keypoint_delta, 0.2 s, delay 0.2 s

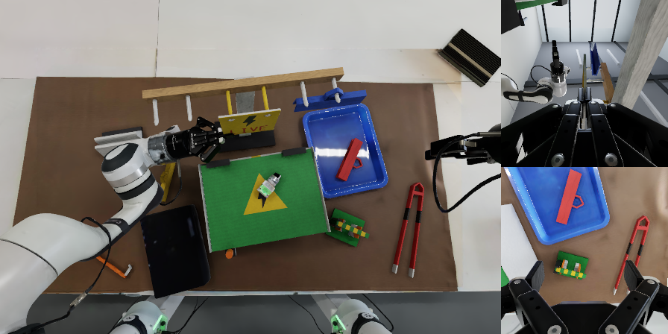R 442 484 92, 1 100 -1, 99 -1 -12, 87. L -44 582 173, 95 -29 15, -14 5 99, 6. Camera 866, 2 99 15, 100 -2 0

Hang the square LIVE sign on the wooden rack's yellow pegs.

R500500500505500499496500501 L499501508501499494500500504
